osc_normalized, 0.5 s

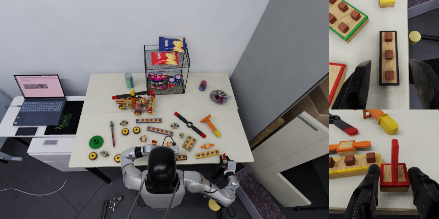R 178 -398 35, 96 5 -28, 5 -100 -2, 30. L 186 -86 66, 6 -71 -70, -100 -9 0, 45. Camera -157 8 1169, 53 -2 -85, -1 -100 2

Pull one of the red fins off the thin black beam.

[-0.001, -0.017, -0.039, 0.016, -0.010, -0.026, 0.99, 0.000, 0.000, 0.000, 0.000, 0.000, 0.000, -0.08]
